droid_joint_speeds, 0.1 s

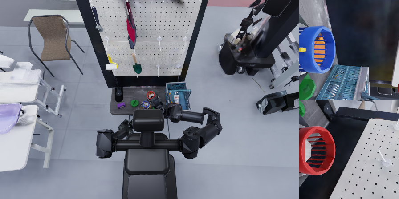R joints -50 -47 87 -121 -54 14 -46, 462 -28 283, 84 42 -34, 51 -81 27, 62. L joints -17 14 -58 -47 29 -35 6, 477 31 67, 86 -48 -17, -49 -87 0, 62. Camera -184 -17 1480, 46 1 -89, 0 -100 0

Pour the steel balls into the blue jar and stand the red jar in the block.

[0.00, 0.00, 0.00, 0.00, 0.00, 0.00, 0.00, 0.80, -0.03, 0.02, 0.00, -0.08, 0.00, 0.10, 0.02, 0.80]
